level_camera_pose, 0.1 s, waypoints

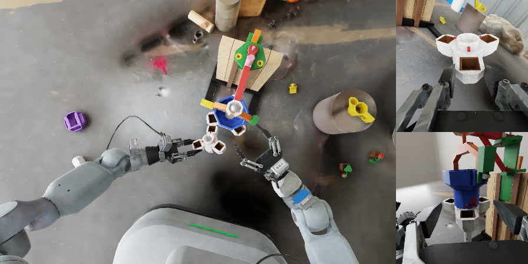R 102 674 41, -63 -2 78, 78 -1 63, 83. L -44 856 6, 95 25 19, 30 -52 -80, 40. Camera 967, -5 100 7, 100 5 0
R525668260437498578578499563083 L489714252595525519530448420040

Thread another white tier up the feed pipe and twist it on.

R525669260437498578578499563084 L491715259595527518527462411001
